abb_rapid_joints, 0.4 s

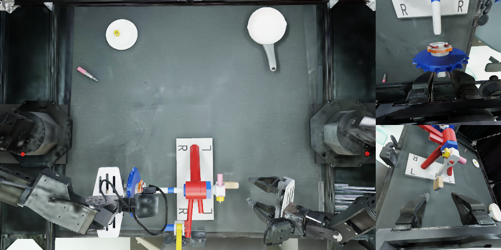R joints 57 -2 48 -72 57 95, -160 -167 102, 26 77 -58, 90 1 43, 60. L joints -28 -4 19 -1 73 -29, -155 184 149, -1 -1 -100, -100 -1 1, 28. Camera -21 -3 832, 6 1 -100, 0 -100 -1
T_ROB_R: MoveAbsJ [57.1,-1.9,47.8,-71.7,57.1,95.3], vmax, fine, tool0;
T_ROB_R: g_MoveTo 60.4;
T_ROB_L: MoveAbsJ [-27.5,-3.9,18.6,-0.7,72.9,-29.4], vmax, fine, tool0;
T_ROB_L: g_MoveTo 28.2;

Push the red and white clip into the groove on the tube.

T_ROB_R: g_MoveTo 61.6;
T_ROB_L: MoveAbsJ [-26.1,-1.3,15.4,-0.7,74.8,-28.7], vmax, fine, tool0;
T_ROB_L: g_MoveTo 0.0;
